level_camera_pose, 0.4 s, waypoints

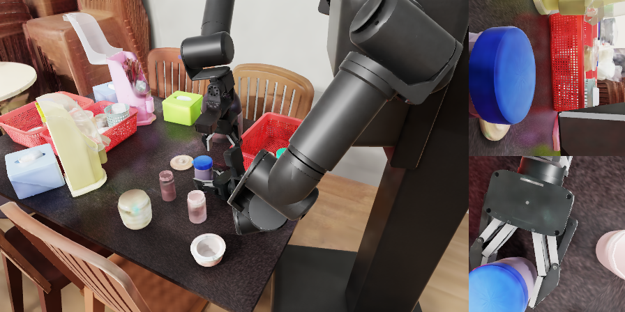R -36 561 831, 1 100 0, -94 0 33, 75. L -98 658 822, -77 21 60, 62 0 79, 56. Camera 700, 0 57 82, 100 0 0
R491640458501600500406500533075 L476664456423521560562500579056

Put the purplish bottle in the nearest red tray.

R477639455500600500401500515076 L476664455423521560562500579043
